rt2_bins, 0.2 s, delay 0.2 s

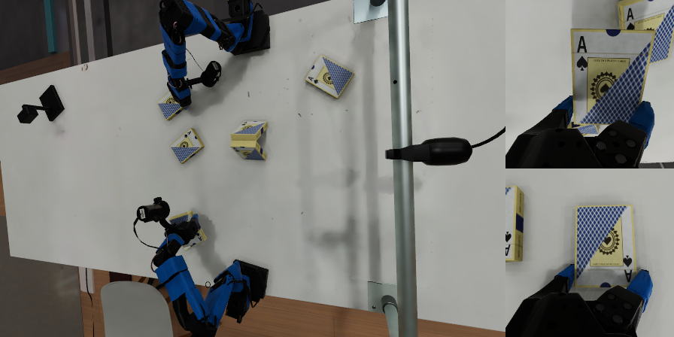R 211 -169 10, 45 31 -84, 52 -86 -4, 66. L 142 152 84, 22 -25 -94, 93 36 12, 65. Camera -251 -32 645, 36 7 -93, -93 -1 -36

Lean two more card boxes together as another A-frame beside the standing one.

0 124 130 141 118 139 134 199 119 123 130 118 123 122 201
